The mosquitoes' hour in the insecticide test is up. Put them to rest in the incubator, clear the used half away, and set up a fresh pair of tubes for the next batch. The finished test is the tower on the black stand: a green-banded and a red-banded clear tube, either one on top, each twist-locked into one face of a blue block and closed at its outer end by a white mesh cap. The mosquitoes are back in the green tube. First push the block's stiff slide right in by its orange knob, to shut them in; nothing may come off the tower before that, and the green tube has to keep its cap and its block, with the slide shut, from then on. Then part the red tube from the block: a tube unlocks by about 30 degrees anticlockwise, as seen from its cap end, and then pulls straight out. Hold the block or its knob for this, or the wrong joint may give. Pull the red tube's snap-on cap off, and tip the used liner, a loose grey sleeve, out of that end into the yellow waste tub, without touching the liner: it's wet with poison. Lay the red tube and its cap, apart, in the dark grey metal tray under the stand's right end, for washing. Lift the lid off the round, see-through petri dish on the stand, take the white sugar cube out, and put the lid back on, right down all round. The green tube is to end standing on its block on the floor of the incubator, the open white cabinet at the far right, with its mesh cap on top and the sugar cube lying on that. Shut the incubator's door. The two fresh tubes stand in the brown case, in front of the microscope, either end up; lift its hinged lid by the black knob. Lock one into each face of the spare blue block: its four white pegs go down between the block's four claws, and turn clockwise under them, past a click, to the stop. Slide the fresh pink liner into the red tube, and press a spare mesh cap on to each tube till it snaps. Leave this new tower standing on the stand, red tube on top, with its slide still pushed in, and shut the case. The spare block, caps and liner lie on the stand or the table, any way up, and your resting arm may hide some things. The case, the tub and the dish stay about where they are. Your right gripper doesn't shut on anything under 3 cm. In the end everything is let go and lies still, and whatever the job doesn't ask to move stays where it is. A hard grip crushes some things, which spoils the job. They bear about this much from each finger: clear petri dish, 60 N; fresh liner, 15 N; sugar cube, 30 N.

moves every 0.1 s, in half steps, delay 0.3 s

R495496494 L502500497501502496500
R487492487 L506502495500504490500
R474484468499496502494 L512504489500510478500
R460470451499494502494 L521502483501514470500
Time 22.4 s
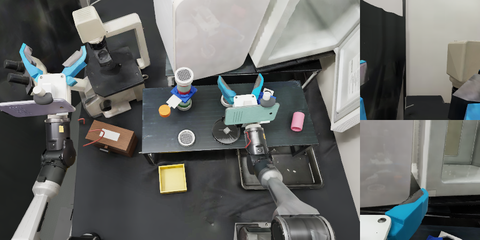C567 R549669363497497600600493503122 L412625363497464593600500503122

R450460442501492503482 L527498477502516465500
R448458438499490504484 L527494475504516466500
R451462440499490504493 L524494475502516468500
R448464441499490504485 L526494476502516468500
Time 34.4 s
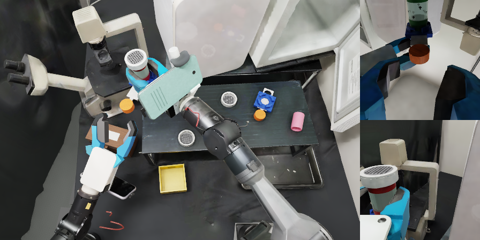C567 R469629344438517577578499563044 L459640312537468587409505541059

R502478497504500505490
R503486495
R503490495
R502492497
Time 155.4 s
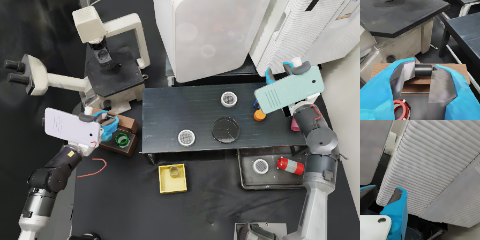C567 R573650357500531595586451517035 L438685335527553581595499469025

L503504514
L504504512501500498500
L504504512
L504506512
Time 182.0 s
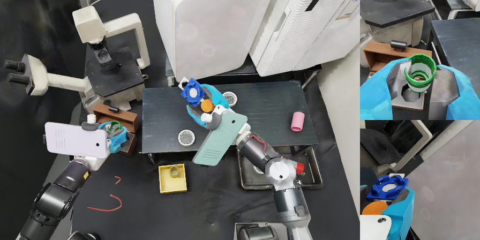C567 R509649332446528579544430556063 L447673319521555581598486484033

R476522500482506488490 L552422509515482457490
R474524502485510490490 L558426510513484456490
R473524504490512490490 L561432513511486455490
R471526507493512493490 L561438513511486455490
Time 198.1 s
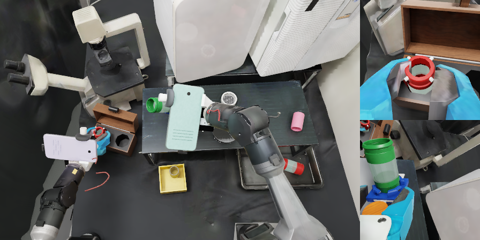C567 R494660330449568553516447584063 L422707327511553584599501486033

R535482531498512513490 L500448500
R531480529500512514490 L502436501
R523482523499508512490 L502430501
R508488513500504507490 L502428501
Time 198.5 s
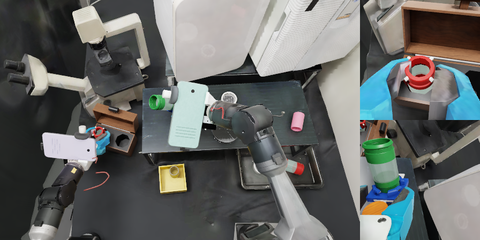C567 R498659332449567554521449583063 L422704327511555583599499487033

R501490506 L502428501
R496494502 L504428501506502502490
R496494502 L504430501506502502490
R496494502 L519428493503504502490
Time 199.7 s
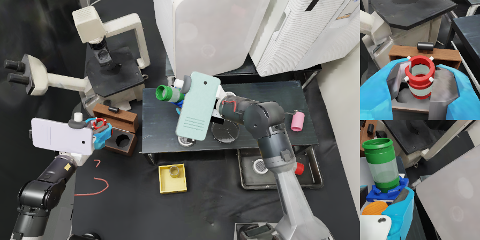C567 R501657335448564557527450582063 L434677324519555581597499477033

L561448503506510499490
L563448504504510501490
L567452504504510501490
L572456505506510502490
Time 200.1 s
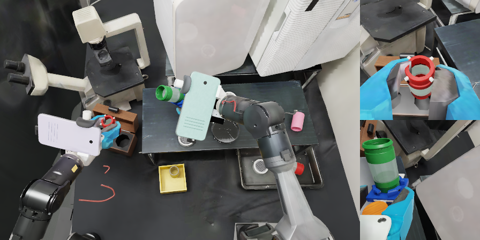C567 R501657335448564557527450582063 L444670323524554580596500471033

L563464504507510500490
L565472503506510499490
L573478503504510501490
L570480504504508501490
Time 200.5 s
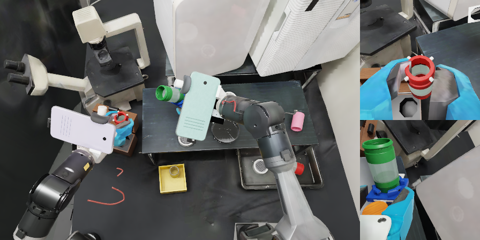C567 R501657335448564556527450582063 L456664323529554579594499466033

L567486504504508501490
L560488504506506499490
L554488505506506499490
L540488505506504499490
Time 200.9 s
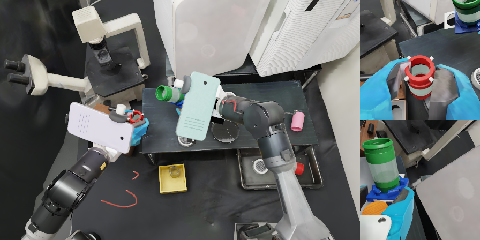C567 R501657335448564556527450582063 L468663323533555577592499460033

L530492506506502499490
L523496506507502500490
L520496506508502498490
L519500508508504498490
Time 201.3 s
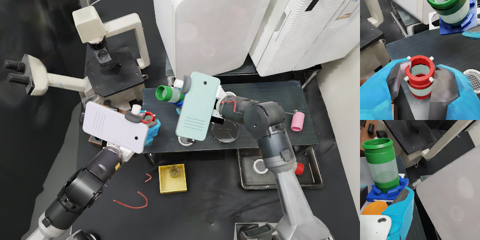C567 R501657335448564556527450582063 L475665322535556575591500458033

L517500507506504499490
L513500506506502499490
L509502504506502499490
L509506504506502499490
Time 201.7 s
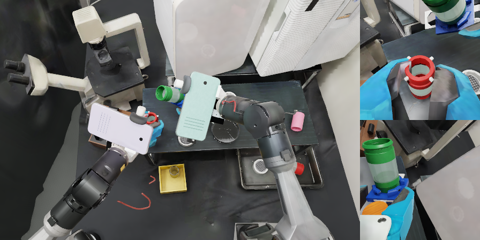C567 R501657335448564556527450582063 L477667323535555576591499458033

L508500506507502500490
L507492504507502500490
L507484504508504498490
L507484504508504498490
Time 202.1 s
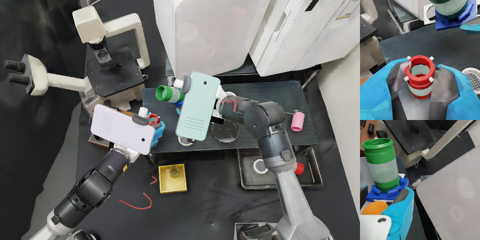C567 R501657335448564556527450582063 L477670323535556575591499458033

L507484504508502498490
L505484503506502499490
L503484502506502499490
L502486501
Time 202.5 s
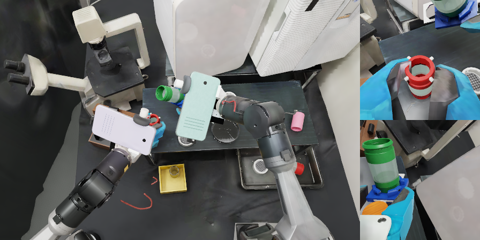C567 R501657335448564556527450582063 L478670323535555576591500458033

L502488501
L500494500
hold
hold
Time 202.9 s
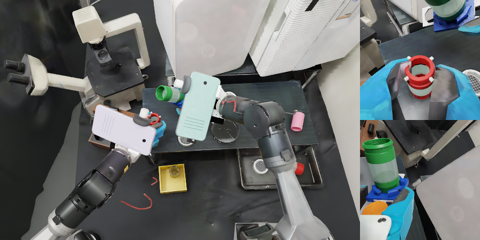C567 R501657335448564556527450582063 L478668323536553576590500457033

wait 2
L501506498501500503490
L501508498503500507490
L501514498503500507490
L500518500503498507490
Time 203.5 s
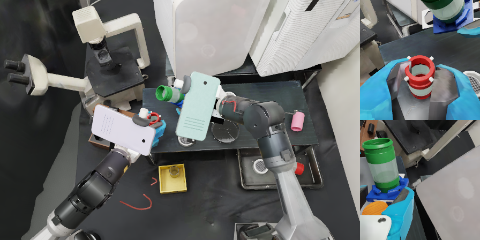C567 R501657335448564556527450582063 L478668323536553577590500457033

L499520502
L499516502
L500510500
L500506500
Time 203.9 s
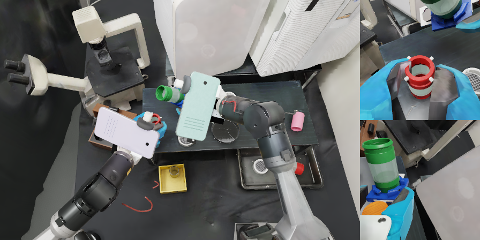C567 R501657335448564556527450582063 L478670323534553578590505457033

hold
hold
hold
L500502500499500502534
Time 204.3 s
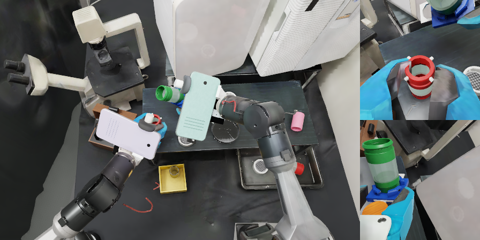C567 R501657335448564556527450582063 L478671323534553578590506457033

L500502500499500502534
L500502500500500500527
L500502500500500500508
hold
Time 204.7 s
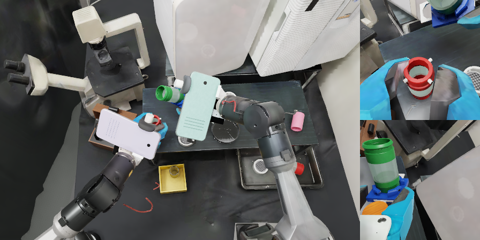C567 R501657335448564556527450582063 L478671323534553578590506457058

L498504499
L498504499
L498512499500502500500
L500520500502504497500
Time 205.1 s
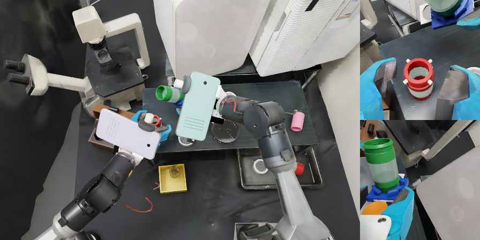C567 R501657335448564556527450582063 L478671323534552578590506457066

L500532500504506493500
L501536503504506491500
L498526506503504492500
L498520506504504493500
L499516504504504493500
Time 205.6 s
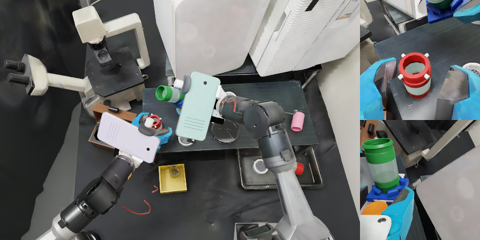C567 R501657335448564556527450582063 L479675322538550578588504453066

L499518502503504492500
L498518503504502493500
L498516503503502495500
L498516503502502494500
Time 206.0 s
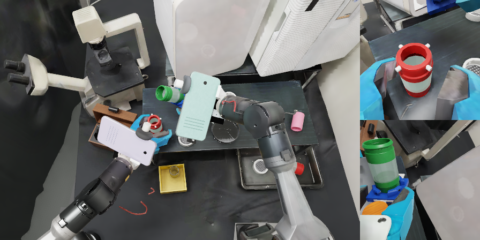C567 R501657335448564556527450582063 L479679323542547578587503451066

L497514505503502495500
L495508504502502497460
L496504502499500497460
L495500504499500497460
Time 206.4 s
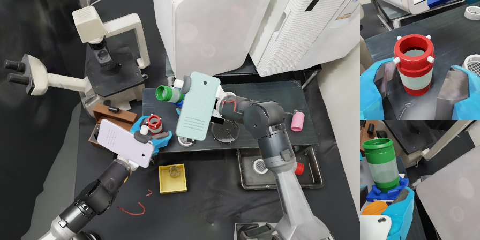C567 R501657335448564556527450582063 L480682323545545578586501450066

L497500501499500497467
L497500501499500497468
L499500502499498497468
hold
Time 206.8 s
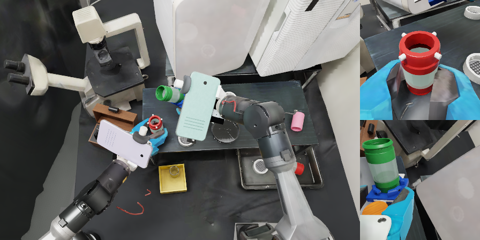C567 R501657335448564556527450582063 L479682323546544577586501449033

hold
hold
hold
R500496500506502499490
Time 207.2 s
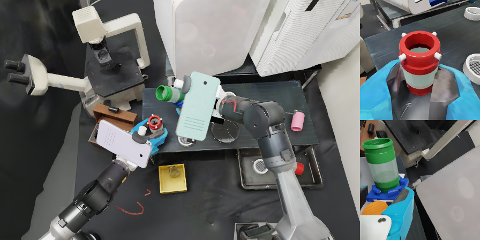C567 R501657335448564556527450582063 L479682323546544578586500449033

R498492499508506498490
R495482494518514498490 L500490500
R493468488526520498490 L499480502
R495454489535522502490 L498456503503502502490
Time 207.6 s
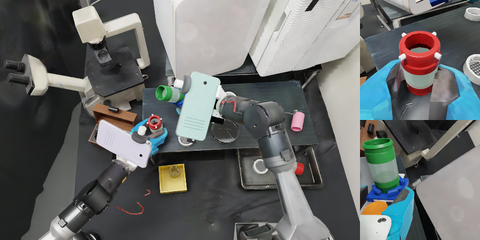C567 R501657335449564557528449582063 L479682323545543578586500450033

R501446496540524508490 L499432504506502499490
R499444502545518516490 L504430512519508496490
R494444505546510521490 L507438519531514494490
R486446503548502525490 L509450523542518492490
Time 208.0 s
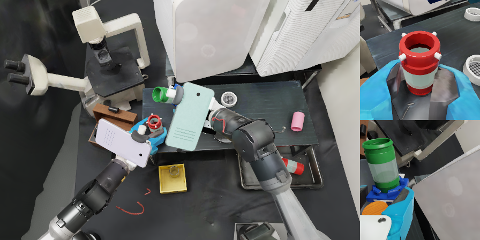C567 R499653332456555571536438570063 L479678323545544578586501449033

R478448500546496529490 L512458525546520493490
R473450494545492530490 L513458523549518492490
R472450491545490530490 L511452522552518492490
R473448486545488533490 L510442521555516497490
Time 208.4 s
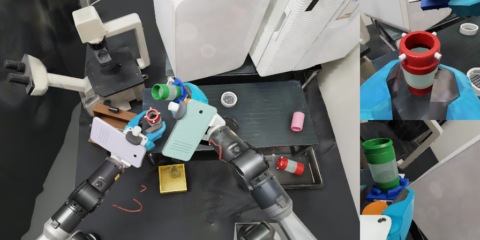C567 R498648333454533583547430554063 L479673327553528580582508443033

R472448484545488533490 L511442522555516501490
R470444477544484532490 L512442525553516507490
R471442475545482530490 L512442525551516510490
R461440469539472524490 L514442522548518515490
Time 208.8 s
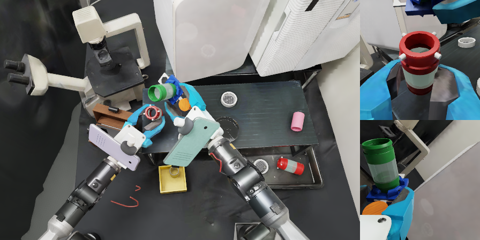C567 R493646333447508584556429542063 L480668331560506580577522440033

R451448462534466518490 L515440520545520519490
R449458454526460508490 L511436520542520524490
R451466447520456499490 L508430517543522526490
R462476445513456492490 L504430515539524529490
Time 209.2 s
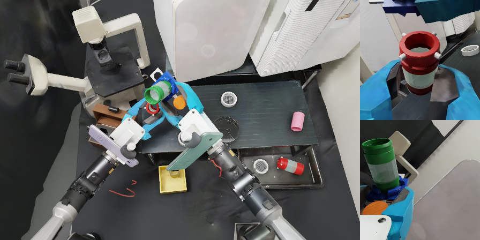C567 R488637330437481576562429534063 L481661337569492572566546441033

R466480443508456484490 L502434516536526529490
R470484444506456480490 L506438516533526530490
R475490447502460479490 L508442513528524526490
R482500459498470484490 L506456509522516517490
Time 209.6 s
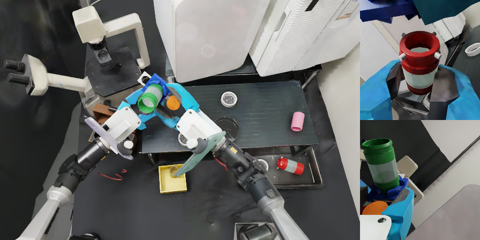C567 R484633325424479562553425540063 L481653340578491561551566445033

R487504469498480489490 L506462499515510510490
R491504482499488494490 L502466494510506507490
R493502488498492496490 L499464494508504506490
R496500492498494499490 L497464493508502503490
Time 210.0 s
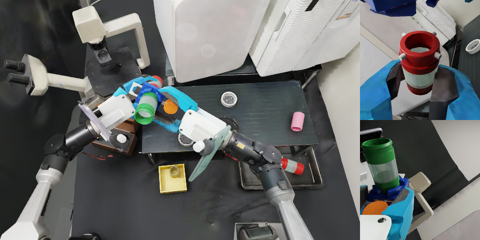C567 R482631319413486547538420547063 L482647342586494551536578448033

R497500493 L498466496509502501490
R496502495 L495466494508500498490
R497502498 L494464491507498497490
L492464490507498497490
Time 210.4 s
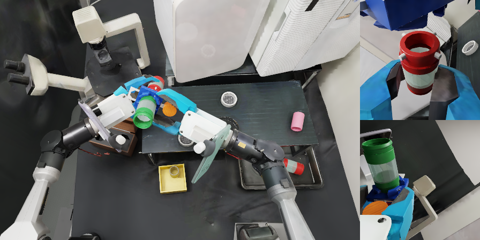C567 R481631318411488544535419548063 L483645340588497548531580448033

L494466491505498496490
L493472496505498496490
L493476500
L493478503
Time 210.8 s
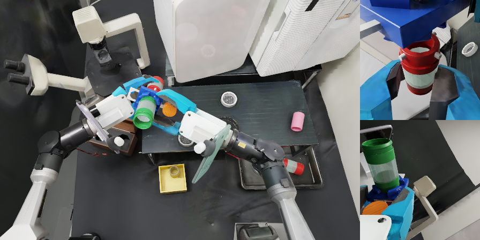C567 R481632318411488544535419548063 L483643338588497548530581449033

L493480503
L495480504
L495480504
L496480502
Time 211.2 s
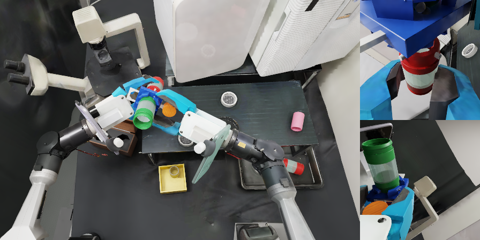C567 R481632317411488544535420548063 L483643338588496547531581449033

L496482502
L496484502
L498490503
L498494503
L498498503
hold
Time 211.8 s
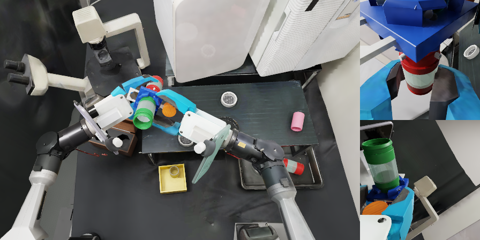C567 R481632317411488544535420548063 L483641338588495548532581450033

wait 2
L497500501501498506490
L493500500503496507490
L494502498502498508490
L496504495500500507490
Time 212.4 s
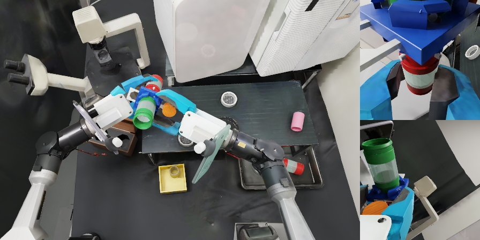C567 R481632317411488544535420548063 L482640338588494548532581451033

L499506494
L500506493
L501504491
L501504491
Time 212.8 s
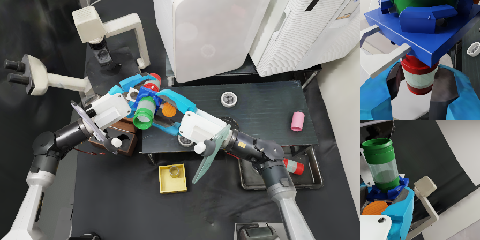C567 R481632317411488544535420548063 L481639338587496549530583453033

L501506491
L501506491
L502508489
L504508491
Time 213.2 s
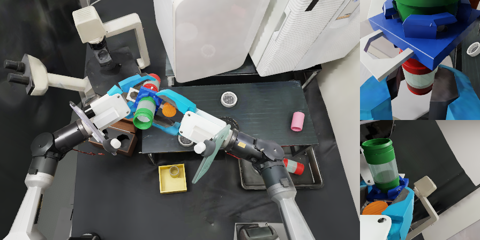C567 R481632317411488544535420548063 L481638337587496549530583454033

L503508488
L503508485
L500506483
R502502504 L502504479
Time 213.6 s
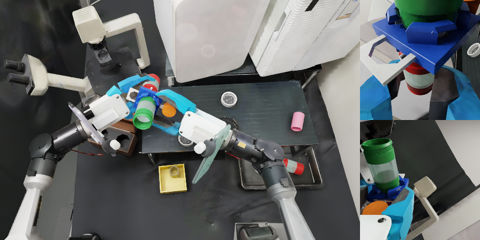C567 R481631317411488543535420548063 L481637336587496549530584454033

R502502504 L503504481
R504502505 L506504485
R504504508 L507504486
R504504508 L507504486
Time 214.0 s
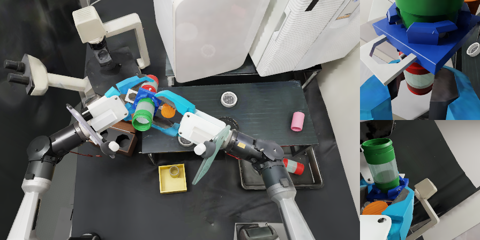C567 R480631316410487542534420549063 L480637335586497550530583454033

R504504508 L507504486
R504502505 L507504486
R504502505 L506504487
R504502505 L508502488
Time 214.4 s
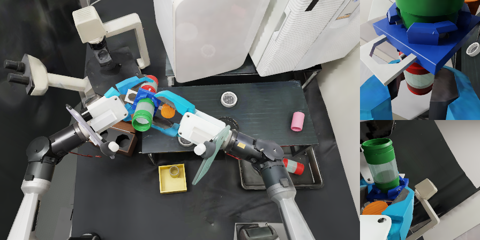C567 R480631316410487542534420549063 L480637335586497551530583453033

R504502505 L508500488
R502502504 L507500490
R502502504 L507500490
R502502504 L506500492
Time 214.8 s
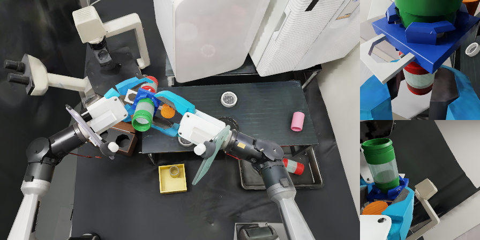C567 R480631316410487542534420549063 L480638334586498550530582452033

R502502504 L506498492
R502502504 L506498492
R502502504 L506498495
R502502504 L505496496
L496498509
L496500509
L496500509
L497498508
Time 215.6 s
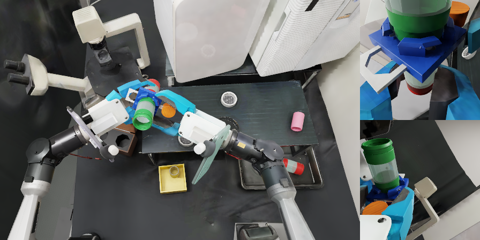C567 R480631317411488543535420549063 L481638332588498548529583452033

L496500507
L496498507
L496498507
L497500505
L497500505
R498500496501500503490 L497498505501494496490
R498500496500502507490 L497498505500492490490
R498502496501508520490 L495498504497488479490
R496502492503514528490 L496496502499484470490
R497498493505518532490 L494494501499480463490
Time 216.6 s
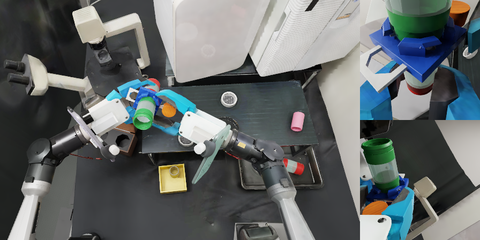C567 R481632317411487544536420548063 L481638333586496550531583453033

R499496494504518534490 L493488500499478458490
R498490492503514528490 L492484497501480460490
R500488490504510522490 L492480497501482462490
R498488489503502514490 L493482496503486471490
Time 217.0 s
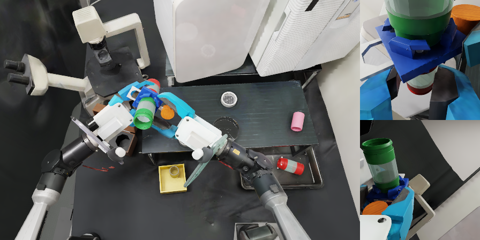C567 R480634318419473552552427543063 L481639334578483560550574456033

R496488488503498509490 L495484494501490477490
R495482487499494512490 L494480491502494482490
R495480487498494513490 L494480491503498488490
R495480487497492512490 L497478491504502491490
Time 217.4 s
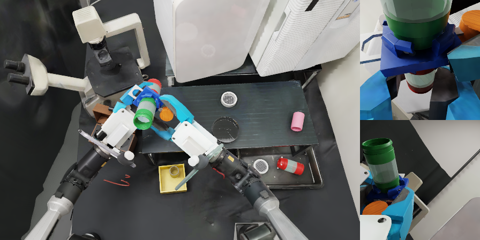C567 R480635318424469557558428538063 L481640334568472568565565462034

R496482488498494511490 L498480489503504492490
R496482488499494509490 L498480489503504492490
R496484488500494507490 L498482489504504493490
R498488492499496504490 L498484492502504494490
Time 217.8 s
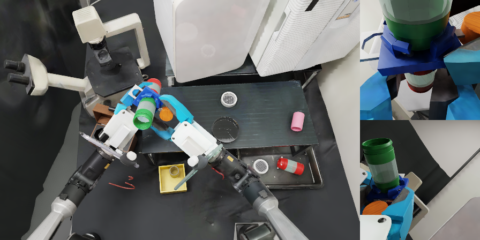C567 R480634318424467557559429538063 L480639334566471569567564463033

R497492493 L499490494
R498496496 L501496496
R498498496 L501496496
R498498496 L502496497
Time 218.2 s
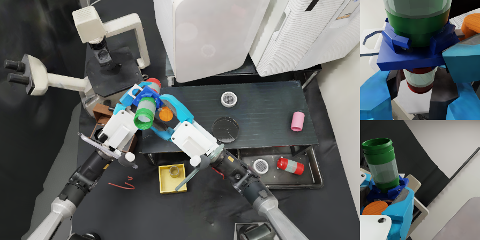C567 R480633317425465556561432540063 L480638334567469568568563463033

R498498496 L502496497
L502496497
L501496498
hold
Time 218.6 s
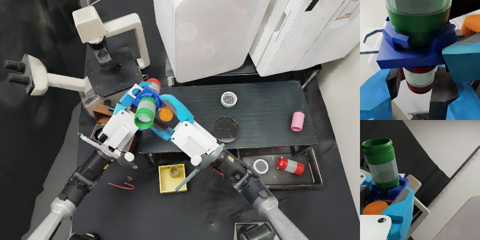C567 R480633317425465556561432541063 L480637333567468567568562462033

hold
hold
hold
L500500500502498501526
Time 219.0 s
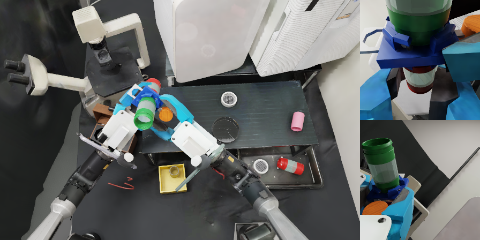C567 R480632317425465556561432540063 L480637333567468567568562462033

L500500500502498501526
L499502502502498501521
L502516508
L503516507497498505500
L503516507
L503516507
